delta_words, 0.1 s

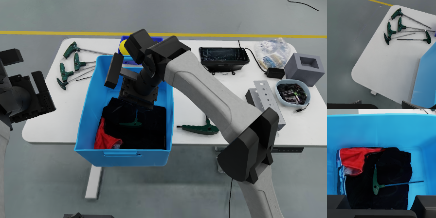R -53 525 384, -47 87 13, 9 -9 99, 35. L -331 465 315, -27 70 66, 92 -1 39, 72. Camera 685, 2 82 58, 100 -2 0

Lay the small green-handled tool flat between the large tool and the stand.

R left 17 down 63 away 1 tipnear 7 ccw 5 tipleft 2 close 1 L right 2 up 17 away 1 tipaway 3 cw 1 tipleft 2 open 2
